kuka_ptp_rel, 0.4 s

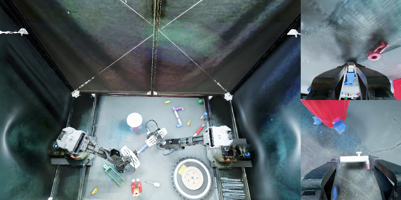R joints -2 21 21 -69 36 106, 124 8 38, 56 42 -71, 61 -79 0, 50. L joints -17 12 39 52 34 76, -10 89 15, 35 -37 -86, 72 70 -1, 9. Camera -213 27 1238, 44 -1 -90, 1 -100 2

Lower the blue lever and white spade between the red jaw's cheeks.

R: PTP_REL {A1 7.87, A2 -0.61, A3 1.64, A4 -0.56, A5 1.34, A6 2.80}
R: GRIP(5.9)
L: PTP_REL {A1 -0.06, A2 -0.12, A3 -0.04, A4 0.13, A5 -0.05, A6 0.19}
L: GRIP(0.0)
